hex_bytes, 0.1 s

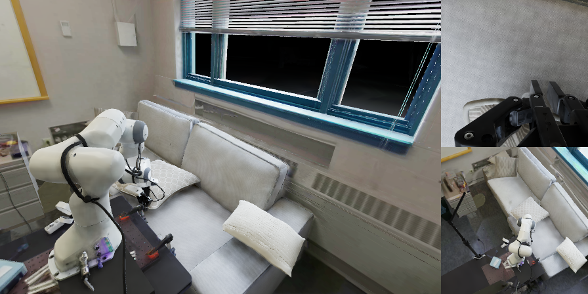R -447 1001 1077, 0 97 -24, -84 13 53, 12. Camera 1058, 2 44 90, 100 -5 0

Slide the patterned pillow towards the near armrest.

81474B814816806792D8F
